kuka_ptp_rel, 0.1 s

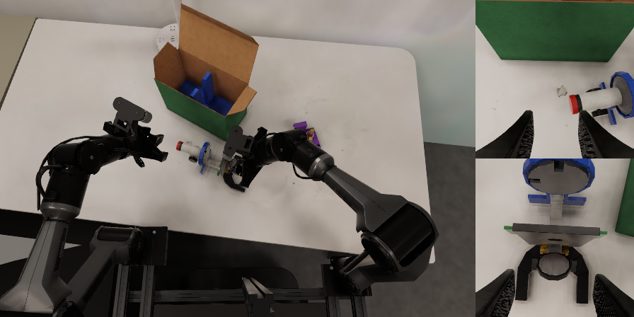R joints 37 95 -67 26 42 -51, 243 26 124, 9 47 -88, 98 -21 -1, 59. L joints 2 55 -45 -16 51 31, 254 246 211, 58 -25 -78, -39 -92 1, 32. Camera -23 2 878, 34 4 -94, 12 -99 0

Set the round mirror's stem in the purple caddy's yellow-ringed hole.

R: PTP_REL {A1 0.19, A2 0.64, A3 -0.01, A4 0.22, A5 -0.62, A6 -0.14}
R: GRIP(60.3)
L: PTP_REL {A1 0.27, A2 0.04, A3 -0.03, A4 -0.18, A5 0.05, A6 0.33}
L: GRIP(31.9)
